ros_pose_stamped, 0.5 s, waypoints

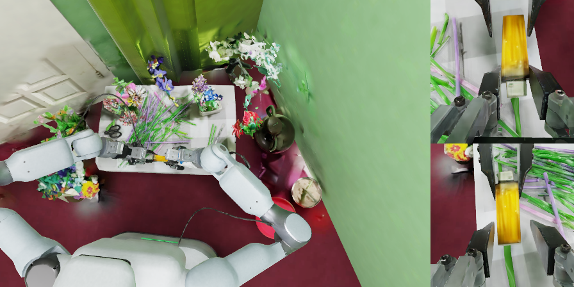R 385 -2 94, 0 67 -74, 100 0 1, 36. L 382 44 88, 0 -67 -74, -100 1 0, 25. Camera 267 -216 1441, 15 2 -99, 11 -99 0
right_pose: {position: {x: 0.3854, y: -0.0019, z: 0.0943}, orientation: {x: -0.658, y: -0.661, z: -0.258, w: 0.253}}
right_gripper: {position: 0.0365}
left_pose: {position: {x: 0.3822, y: 0.0443, z: 0.0878}, orientation: {x: 0.658, y: -0.662, z: 0.252, w: 0.254}}
left_gripper: {position: 0.0249}

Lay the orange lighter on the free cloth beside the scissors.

right_pose: {position: {x: 0.4007, y: -0.0745, z: 0.0963}, orientation: {x: -0.794, y: -0.539, z: -0.238, w: 0.150}}
right_gripper: {position: 0.0372}
left_pose: {position: {x: 0.3992, y: 0.1452, z: 0.0847}, orientation: {x: 0.659, y: -0.662, z: 0.253, w: 0.252}}
left_gripper: {position: 0.0098}
